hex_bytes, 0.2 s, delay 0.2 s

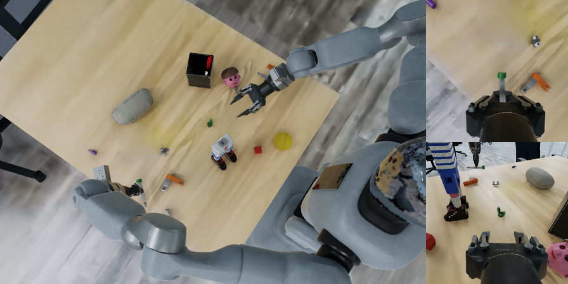R 66 1307 424, -73 59 -35, -43 0 90, 53. L -277 1311 122, 24 96 14, 93 -27 25, 12. Camera 1356, -1 97 22, 100 1 0

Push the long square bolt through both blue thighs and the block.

80080080080080080077E8038097F381A7EA9C1FFF
